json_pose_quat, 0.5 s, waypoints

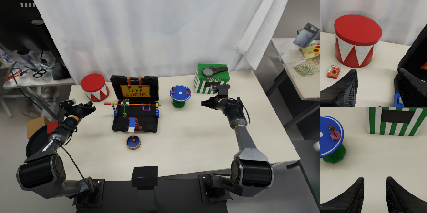R 367 -334 233, 64 -2 -77, -3 -100 0, 26. L 399 337 206, 90 -10 -43, 2 -96 27, 49. Camera -112 -33 950, 54 -3 -84, -5 -100 0
{"right": {"position": [0.367, -0.334, 0.233], "rotation": [0.008, 0.940, -0.015, 0.340], "gripper": 0.026}, "left": {"position": [0.399, 0.337, 0.206], "rotation": [0.108, 0.843, 0.082, 0.521], "gripper": 0.049}}

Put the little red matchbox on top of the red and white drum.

{"right": {"gripper": 0.027}, "left": {"position": [0.477, 0.419, 0.078], "rotation": [0.020, 0.900, -0.020, 0.435], "gripper": 0.050}}
